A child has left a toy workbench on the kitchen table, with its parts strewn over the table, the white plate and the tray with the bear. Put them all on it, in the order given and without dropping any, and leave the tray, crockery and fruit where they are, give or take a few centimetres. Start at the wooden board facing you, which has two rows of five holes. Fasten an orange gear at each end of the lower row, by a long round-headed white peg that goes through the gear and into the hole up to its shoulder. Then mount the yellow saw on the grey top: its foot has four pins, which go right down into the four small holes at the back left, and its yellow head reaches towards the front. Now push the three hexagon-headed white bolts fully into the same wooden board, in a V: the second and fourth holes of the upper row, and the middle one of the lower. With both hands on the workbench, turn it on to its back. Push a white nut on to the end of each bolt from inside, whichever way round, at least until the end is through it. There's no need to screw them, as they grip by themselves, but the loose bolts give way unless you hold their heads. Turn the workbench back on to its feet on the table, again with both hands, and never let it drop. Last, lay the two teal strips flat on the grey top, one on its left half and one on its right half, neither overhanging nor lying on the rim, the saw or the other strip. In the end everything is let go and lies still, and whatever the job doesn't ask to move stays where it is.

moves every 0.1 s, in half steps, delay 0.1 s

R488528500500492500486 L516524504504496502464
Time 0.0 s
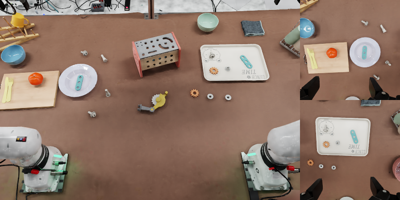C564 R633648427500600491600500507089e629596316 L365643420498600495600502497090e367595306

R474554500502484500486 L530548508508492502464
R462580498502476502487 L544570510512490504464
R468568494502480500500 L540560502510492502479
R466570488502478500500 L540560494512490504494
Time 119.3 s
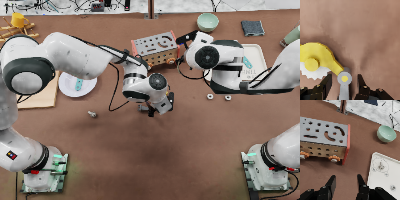C564 R540697404500578563592476531044e622595297 L496757362493599511486510402050e407619339

hold
hold
hold
hold
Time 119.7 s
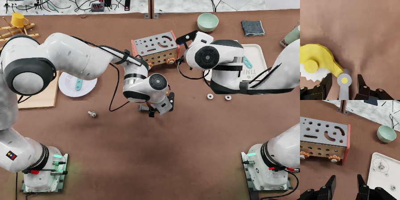C564 R540697404500578563592476531044e622595297 L497757362493599511486510402050e408619339

hold
L498498500500500500460
L498498500500500500460
L498498500500500500460
L498498500500500500465
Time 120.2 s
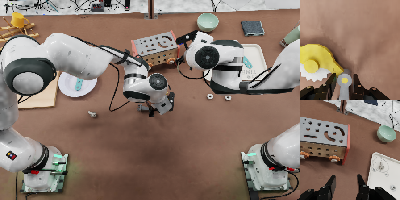C564 R540697404500578563592476531044e622595297 L497757362493599511486510402031e408619339

L498500500500500500472
L498500500500500500472
L498500500500500500472
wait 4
R504500492498486494500
R506498482496470488500
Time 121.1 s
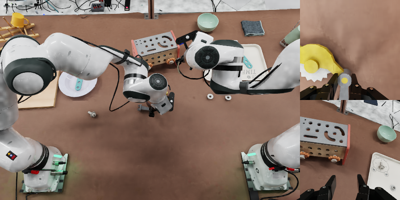C564 R540697404500578563592476531044e622595297 L497757362493599511486510402028e408619339

R508498472496456482500
R512496464494450480500
R518492458494448480500
R518488454494446480500
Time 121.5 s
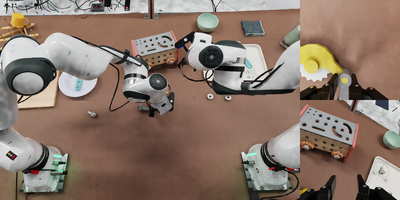C564 R539698402495579561582468548044e624594296 L497757362493599511486510402028e408619339

R518486452494446480500
R518488452494446480500
R516488454494450484500 L498470500
R514490458496454486500 L500440502500502500490
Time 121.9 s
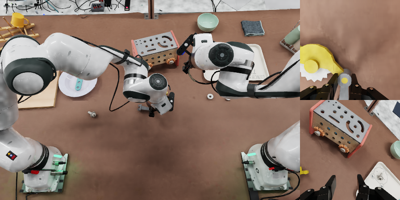C564 R541698398490582556563462568044e629594293 L497757363493599511486510402028e408619338

R512492462496460488500 L500414502
R512492460496456486500 L506400512500518500490
R512492458494452484500 L508396518498532502490
R514492454492448482500 L514416524498542504490
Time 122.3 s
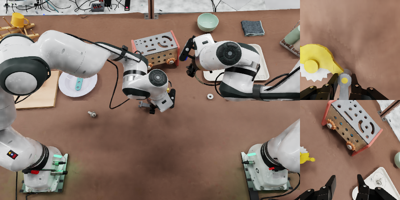C564 R542697394485584552544458580044e634595292 L498749365495599513482512402028e405616337

R516490454492446482500 L518438526496548504490
R518490452492446480500 L524460526494550504490
R518490450492446480500e560510488 L528472526492552504490
R518492448492446480500e558510490 L532480528492552504490
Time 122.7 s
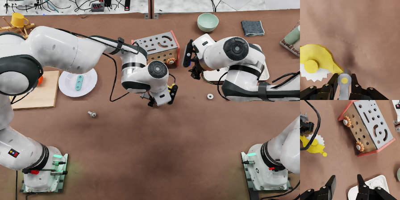C564 R543697389482587545517458589044e640595292 L501741371498599516460514410028e402614336

R518492450492446480500 L538486528492554504490
R518494450492446480500 L542494530492554502490
R518494450492446480500 L544500532494554502490
R516494450492446480500 L544504536494554502490
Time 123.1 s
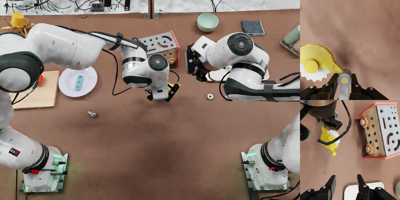C564 R545697384482591538489460591044e645596292 L504739376501599516437512423028e402615339

R514492450490446480500 L546506538496556502490
R514492450490446480500 L546508538496556502490
R512490452490444482500 L546512538496556500490
R512488454490444482500 L546524536494554500490
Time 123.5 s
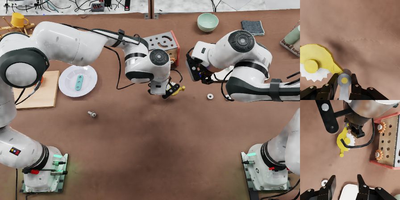C564 R547697378484594531462465586044e650597294 L508740382504599515419512443028e403620344

R510486456490444482500 L546534538494554500490
R510486456490446480500 L542546530494544500490
R508486458490446480500 L538554520496534500490
R508486458488444480500 L532558510496522498490
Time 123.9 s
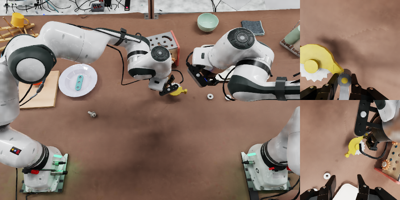C564 R549697373488596525437473573044e653598295 L511745387506599513408510463028e404626349

R508486458488444482500 L528556502496514498490
R508486458488444482500 L522554502496510498490
R508486458488446482500 L520552502498508500490
R504488466490460488500 L520536502500506500490
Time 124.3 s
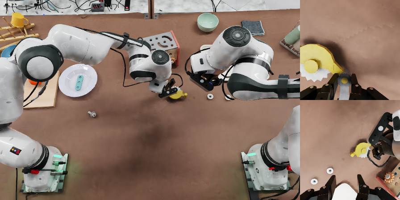C564 R551697368494598519418484555044e655598298 L512754388507599511406510468028e406632353

R504488466490460488500 L520520502
R506488464490456486500 L520506502
R508488462488452484500 L518504502
R508486464488456484500 L516504502
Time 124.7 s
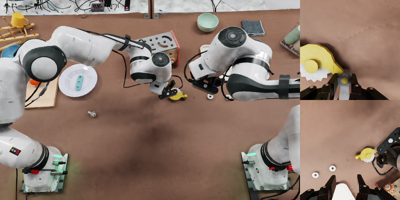C564 R552696364499599516408493538044e655598299 L513757388507599511405510469028e407634354

R506486468490460488500 L514504500
R504488472490464488500 L510504500
R504490472490464490500 L504504500
R506490474490464488500 L502504500
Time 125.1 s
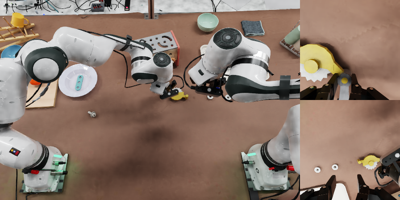C564 R553696360504599514402502520044e655598301 L515757388508599512405511470028e408634354

R504490478490470490500 L500504500
R502490484492480494500 L498504498
R500490490494488498500 L498504498
R500492494494492500500 L498504498
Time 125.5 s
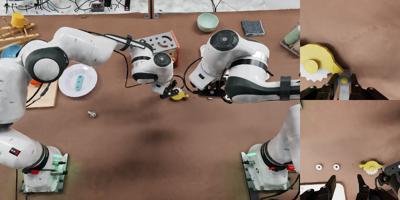C564 R553696358508599513401507509044e655598302 L515757388508599512405511471028e408635354

R500492494494492500500 L498504498
R500492494494494500500 L498504498
R500492494494494500500 L498504498
R498494494494496500500 L498504498
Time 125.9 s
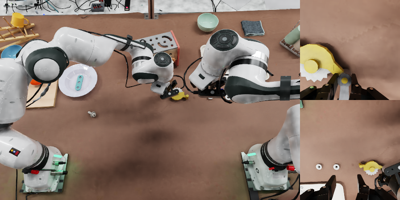C564 R554695358508599513401507507044e655598302 L515757388507599512405511471028e408635354

R498494494 L498504498
R498496494 L498504498
R500498496 L498504498
L498504498
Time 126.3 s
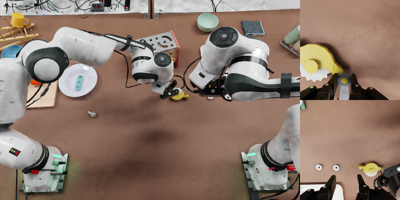C564 R553695358508599511400507505044e655599303 L515757388507599512405511471028e408635354

L498504498
L498504498
L498504498e514488480
L498504498e530476458
L496504496e544466436
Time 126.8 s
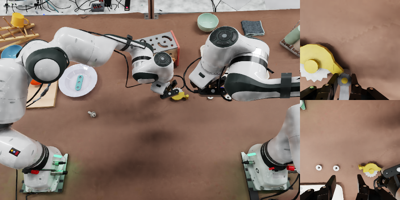C564 R553694357508599510400507505044e655599303 L515757388507599511405510471028e409634353

L496504496e550460420
L494504494e552464414
L490504492e550468412
L488504492
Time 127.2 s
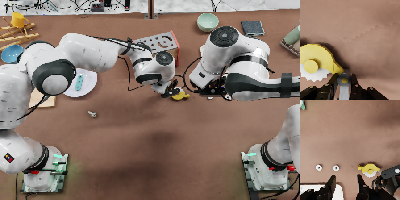C564 R553694357508599510400507505044e655599303 L516757389507599511405510471028e416631344

L484504492
L482504490
L480504490496496496490
L480504490496496496490
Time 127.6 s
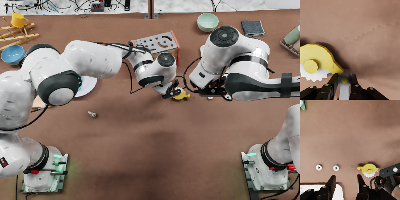C564 R553694357508599510400507505044e655599303 L517757389506599513404509472028e421630337

L480504490496496496490
L480504490496496496490
L480504490496496496490
L480504490496496496490
L480504490496496496490
L480504490496496496490
L480504490496496496522
L480504490496496496522
L480504490496496496522
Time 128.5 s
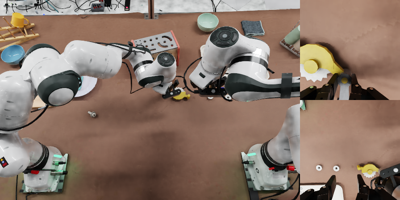C564 R553695357508599510400507505044e655599303 L517757389506599513404509472030e421630337

L480504490496496496516
L482500492
L482498492
L482498492
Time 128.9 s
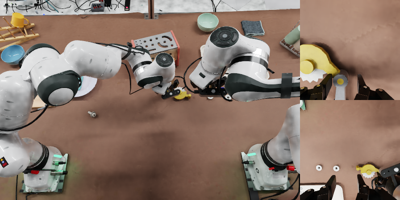C564 R554695357508599510400507505044e655599303 L517758389507599512405511472049e421629337

L482498492
L482498492
L482498492
L482498492
L482498492
L480468492
L478438490
L476416490
L450404484
L424402476
L414416470
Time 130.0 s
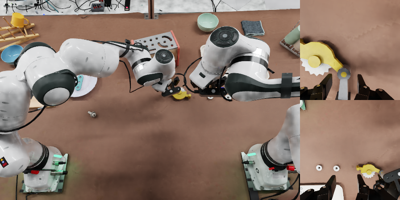C564 R554695357508599510400507505044e655599303 L516751389508599513405512471049e418626335

R480520514502500500506 L398428463
R464540528502500500506 L392438459
R448560540500500500506 L388444457
R438576552 L386444457
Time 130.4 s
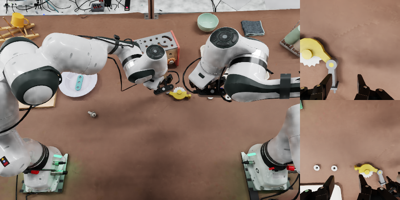C564 R551696358506599511400505505050e653598303 L506743387507599512405510471049e411616331

R432582556 L386442457
R428582558500498494500 L386442457
R424576560500496494500 L386442457
R420572560500496494500 L386442457
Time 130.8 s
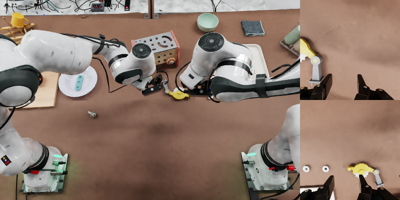C564 R545706363505599511400504507050e643596305 L494739384507599511405510471049e403609327

R420570560500496494500 L388442457
R420572562500496492500 L388444457
R420572562502496492500 L388444459
R422574564502496494500 L388446459
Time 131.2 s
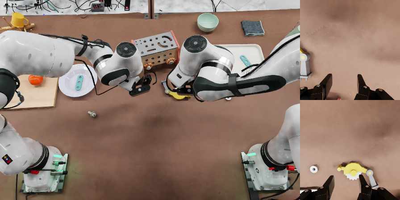C564 R535717370505599509400504507050e624595308 L480732379507599510405509471049e392601319

R420576564504496494500 L388446459
R422576564504494494500 L388446461
R426572562504494494500 L392448463
R442556552504494494500 L412458470
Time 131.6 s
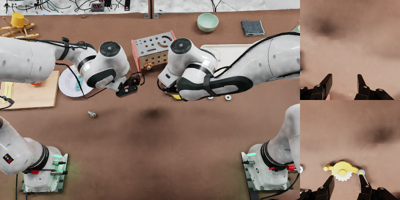C564 R526726376505599509400504507050e607599310 L467727375507599510405510471049e383597310

R448548548504494494500 L434468478
R454542544502494496500 L456478484
R458536540502494496500 L470486488
R462534536502496496500 L476488490
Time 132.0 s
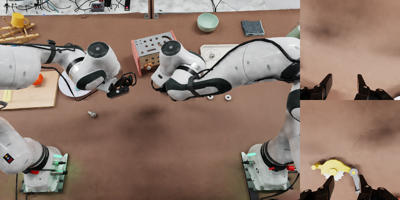C564 R520733381506599510400506507050e595603311 L461724373508599511405511472049e377595303

R466532532502496496500 L478488492
R468530528502494498500 L478488492
R470528526502494498500 L480488494
R472526524502494498500 L484488494
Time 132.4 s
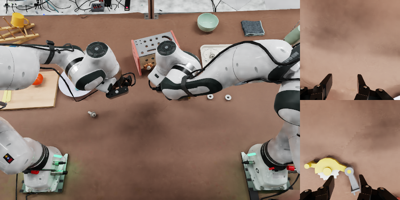C564 R517736383507599510400506508050e591606313 L459723373508599511405511471049e376595302

R474524524502494498500 L490492496
R474524522502494498500 L496496496
R476522520502494496500
R480518518502494496500 L504504500
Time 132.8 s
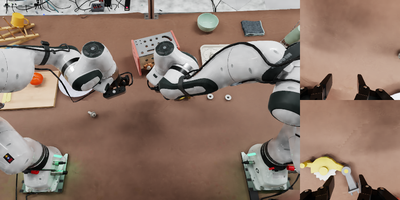C564 R515738385506599510400506508050e588607313 L457722372508599512405511470049e374594300

R482516516502494496500 L506504500
R486514514500494498500 L506504500
R486512512500494498500 L506504502
R488512512500494498500 L504504502
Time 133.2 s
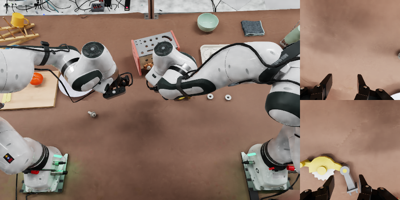C564 R515738385507599510400506507050e587608314 L457722372508599512405511471049e374594299

R488510510 L504504504
R492510508 L504504504
R496506504 L504504502
L504504502
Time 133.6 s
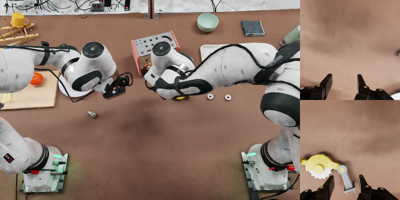C564 R513740387507599511400506505050e585609314 L457722372508599512405511470049e374594299

L506502502
R502494496 L506502502
R504494496 L506500504
R504494496 L506500504
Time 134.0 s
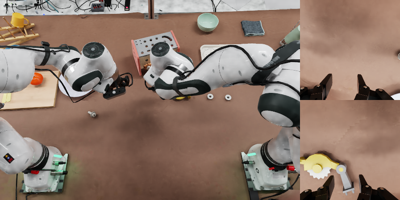C564 R513740387507599511400507505050e584610314 L457722372507599511405510470049e374594300

R504496496 L506498504
R504496496 L504498504
R504496496
R504494496
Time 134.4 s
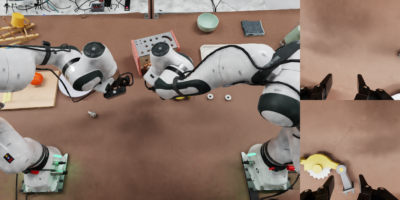C564 R513741387507599511400507505050e584610314 L458722372508599511405511471049e375594300

R504494496
R502496498
R504498498
hold
